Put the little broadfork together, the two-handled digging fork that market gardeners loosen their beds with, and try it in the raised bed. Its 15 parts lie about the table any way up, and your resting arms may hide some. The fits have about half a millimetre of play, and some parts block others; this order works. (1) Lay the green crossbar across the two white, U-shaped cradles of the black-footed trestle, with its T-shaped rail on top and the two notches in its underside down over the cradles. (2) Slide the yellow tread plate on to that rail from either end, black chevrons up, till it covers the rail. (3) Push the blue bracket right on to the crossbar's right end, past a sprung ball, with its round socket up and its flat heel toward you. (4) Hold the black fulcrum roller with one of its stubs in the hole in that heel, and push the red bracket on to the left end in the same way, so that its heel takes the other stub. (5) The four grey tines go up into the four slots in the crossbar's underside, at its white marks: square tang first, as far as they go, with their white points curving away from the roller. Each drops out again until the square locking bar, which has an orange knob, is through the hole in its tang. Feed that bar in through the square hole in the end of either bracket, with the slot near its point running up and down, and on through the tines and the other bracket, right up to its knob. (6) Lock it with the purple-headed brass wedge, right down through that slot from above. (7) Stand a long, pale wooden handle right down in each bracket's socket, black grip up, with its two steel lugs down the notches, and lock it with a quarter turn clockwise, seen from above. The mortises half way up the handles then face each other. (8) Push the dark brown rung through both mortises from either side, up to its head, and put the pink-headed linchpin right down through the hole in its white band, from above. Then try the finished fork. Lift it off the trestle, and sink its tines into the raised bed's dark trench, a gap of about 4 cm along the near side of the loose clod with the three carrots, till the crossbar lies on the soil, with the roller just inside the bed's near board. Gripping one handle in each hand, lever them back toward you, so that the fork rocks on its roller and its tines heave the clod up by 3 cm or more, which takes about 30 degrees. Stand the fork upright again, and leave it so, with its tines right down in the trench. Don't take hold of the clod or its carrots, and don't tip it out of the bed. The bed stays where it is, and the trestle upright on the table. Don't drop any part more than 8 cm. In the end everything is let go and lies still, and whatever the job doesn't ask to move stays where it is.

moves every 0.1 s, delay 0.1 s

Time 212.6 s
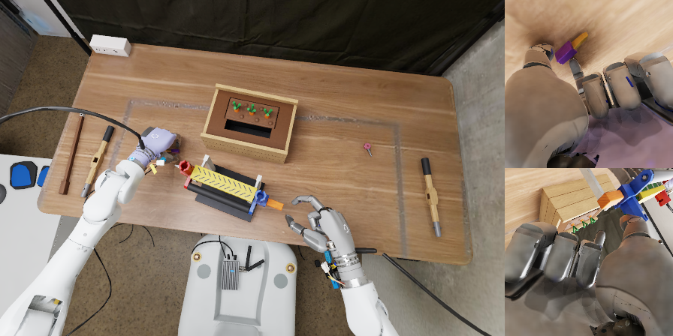C574 R526667267423552537455497411030e582643127 L433715326499600506501494600027e385648204

L501506499500500500492
L501505498500500500477
L500504498500500500481
L500503498499500500494
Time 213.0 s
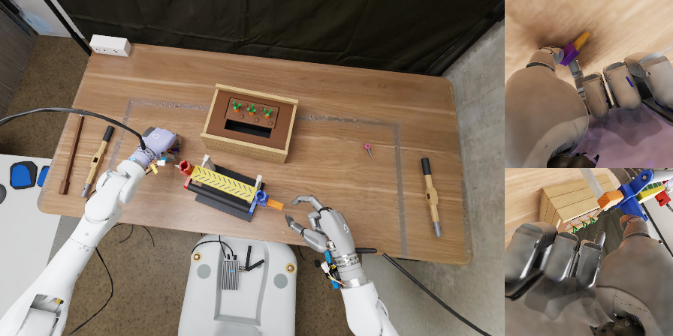C574 R526667267423552537455497411030e582643127 L433716326500600507501493600008e386648205

L500503498499500500494
L500503499499500500494
L500497499
L500491498
L501478499
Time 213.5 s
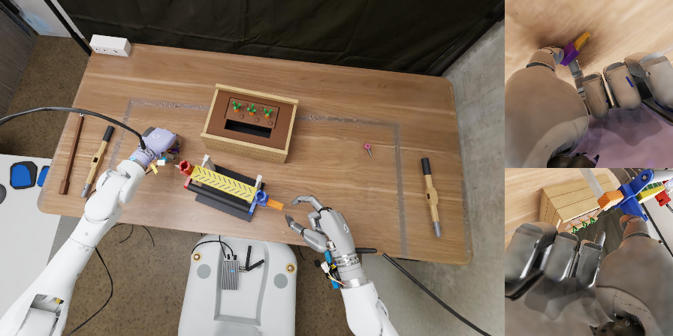C574 R526667267423552537455497411030e582643127 L433716326500600506501494600008e385648205

L500468500
L500477501
L500491501
hold
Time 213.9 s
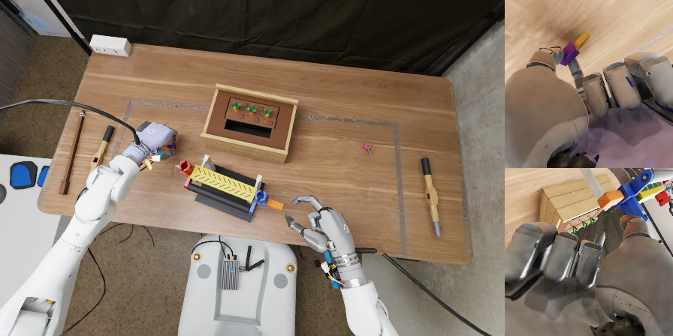C574 R526667267423552537455497411030e582643127 L433707326500600506501494600008e383646205

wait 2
L502484513500497491495
L503467526500493481495
L500451535499491471495
L500446533497491464495
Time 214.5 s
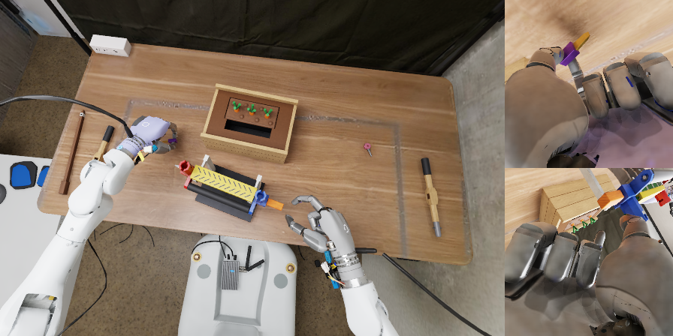C574 R526667267423552537455497411030e582643127 L435699331518598504495497600008e384646207

L499452517496495461495
L502460501496499460495
L504468482496502461495
L507469470497505461495
